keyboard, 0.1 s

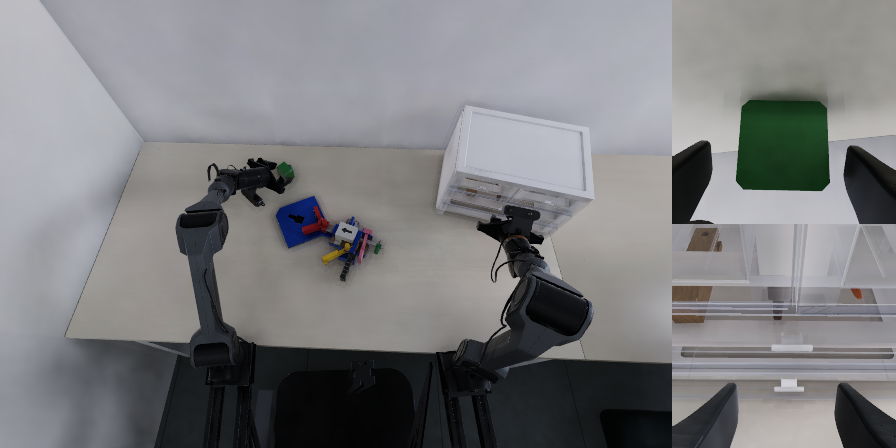R 462 865 453, 21 58 79, 96 1 -26, 53. L -194 952 682, 57 61 56, -70 -1 72, 74. Camera 992, -1 89 46, 100 1 0

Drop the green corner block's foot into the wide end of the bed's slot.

L> d1 f1 w1
